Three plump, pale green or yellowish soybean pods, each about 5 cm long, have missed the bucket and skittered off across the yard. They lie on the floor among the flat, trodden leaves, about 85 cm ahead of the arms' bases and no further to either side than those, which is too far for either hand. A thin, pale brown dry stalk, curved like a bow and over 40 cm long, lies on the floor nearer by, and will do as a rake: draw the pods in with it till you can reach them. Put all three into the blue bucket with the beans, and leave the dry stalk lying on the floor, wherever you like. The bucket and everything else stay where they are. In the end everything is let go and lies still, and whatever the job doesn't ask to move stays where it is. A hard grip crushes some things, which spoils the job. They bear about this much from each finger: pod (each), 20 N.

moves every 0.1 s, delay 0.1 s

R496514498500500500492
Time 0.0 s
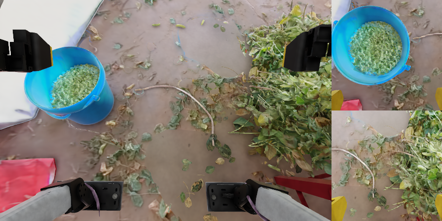C570 R571560297505588547600498493094 L430562302503588547600499497094

R492528495500500500492
R489539493500501500495
R490525497
R490522501505502500491
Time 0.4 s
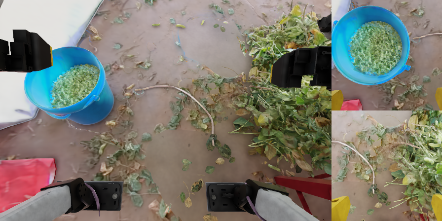C570 R569571294504590543600499493086 L430562302503588547600499497094

R491524502506502500492
R488534499504502500495
R491524500504502500500
R491523502505502500492
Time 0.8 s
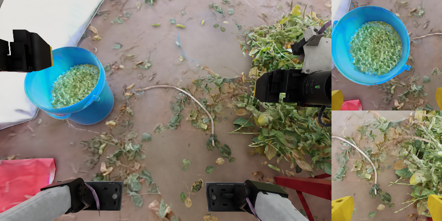C570 R565582291503590543600500493078 L430562302503588547600499497094

R491525503505503500492
R488534499504502500495
R491525501504502500500
R492524502505503500492
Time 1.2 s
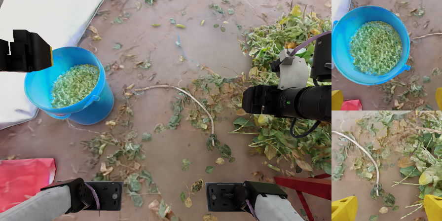C570 R562593289503590543600500493070 L430562302503588547600499497094

R492526503505503500492
R489534500504502500495
R491525501503502500500
R491524503505503500492
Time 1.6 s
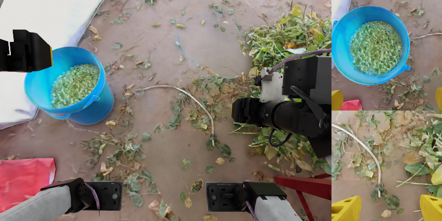C570 R559604287503591542600500493062 L430562302503588547600499497094

R491525504506503500492
R489534500505503501495
R492526501504503501500
R492524503505503501492
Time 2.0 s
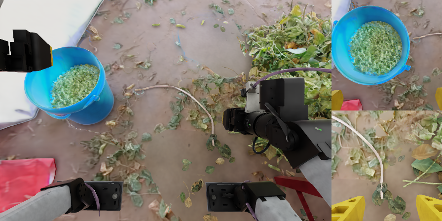C570 R555616285503591542600500492054 L430562302503588547600499497094

R490526505505503500492
R488534502504503500495
R491527502504503500500
R492526503505504501491
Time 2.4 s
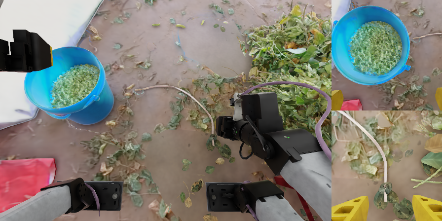C570 R552627283503591541600500492046 L430562302503588547600499497094

R491526505506504501492
R488535503505503501500
R490526503504503501500
R492525507506503501500
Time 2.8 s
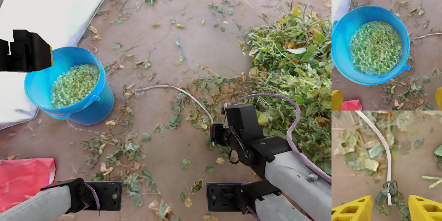C570 R549639280503592540600500492038 L430562302503588547600499497094

R492524512508503501500
R494524509507503501500
R496522509506503501500
R496515515509503502500
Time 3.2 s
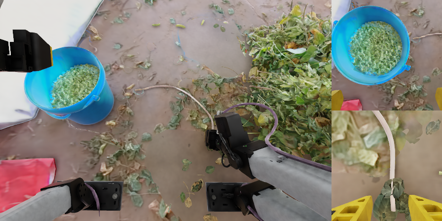C570 R548649278504592539600499490038 L430562302503588547600499497094

R496515514508502502500
R497512511507501501500
R498507509506501501500
R498504507504501500500
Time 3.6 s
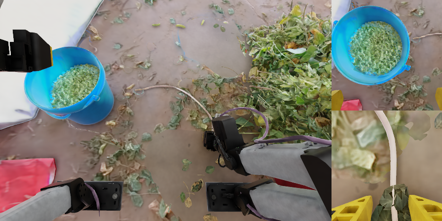C570 R548656279504591540599500489038 L430562302503588547600499497094

R500503502502501499500
R502505497499500498500
R503506495498500498500
R503508493497500498500
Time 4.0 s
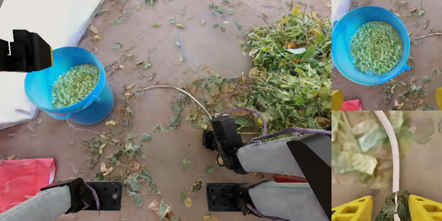C570 R547657280504591542599501489038 L430562302503588547600499497094

R503507492497500498500
R503505494498500498500
R502502497
R502502498
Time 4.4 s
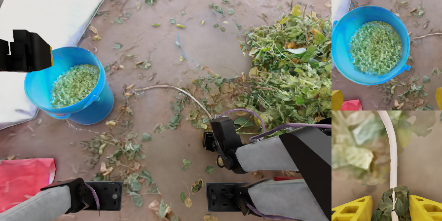C570 R548658279505592540599500489038 L430562302503588547600499497094

R502502498
R502502498
R502501498
R501500498
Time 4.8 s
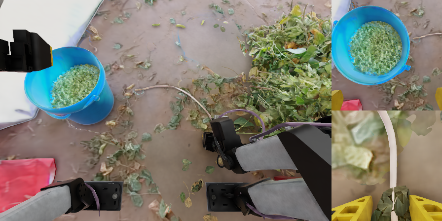C570 R548659279505592539599499489038 L430562302503588547600499497094

hold
hold
hold
hold
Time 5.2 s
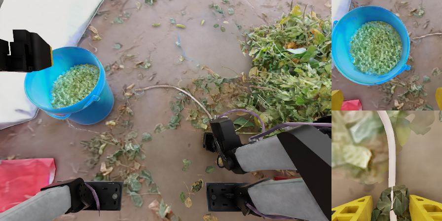C570 R548659278506592539599498489038 L430562302503588547600499497094

R500500500499501500462
R500500499499501500462
R500500499499501500483
R500500500500500500494
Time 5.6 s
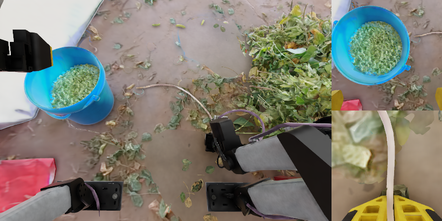C570 R548659278506592539599498489006 L430562302503588547600499497094

R500500500500500500494
R500500500500500500494
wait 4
R500481511496502502494
R500462521493503503494
R501460533493506504494
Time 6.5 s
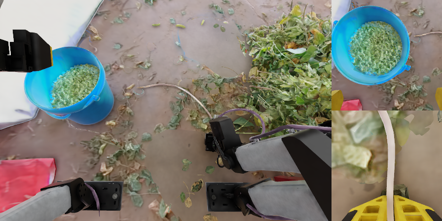C570 R548656281506592539599499488006 L430562302503588547600499497094

R504473530491507502494
R507494516486506501494
R507503516486506500494
R507501528492508501494
